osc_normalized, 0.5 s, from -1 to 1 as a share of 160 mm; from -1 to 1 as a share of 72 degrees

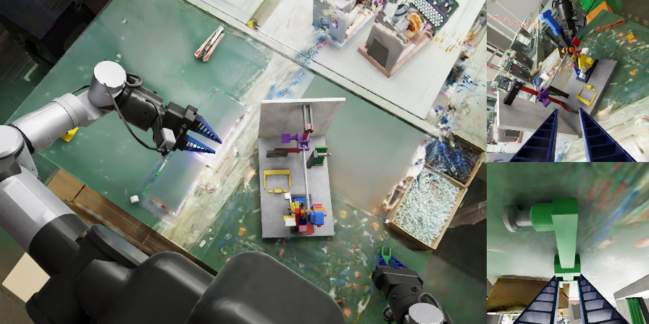R 368 -286 15, 49 24 -84, -44 90 1, 25. L 335 242 238, 13 -92 -37, -74 16 -65, 31. Camera 118 25 1130, 24 15 -96, 53 -85 0

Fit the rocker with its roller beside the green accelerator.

[0.038, 0.055, 0.434, -0.019, -0.088, 0.204, 1.00, -0.347, 0.387, -0.291, 0.159, 0.052, -0.059, 0.23]
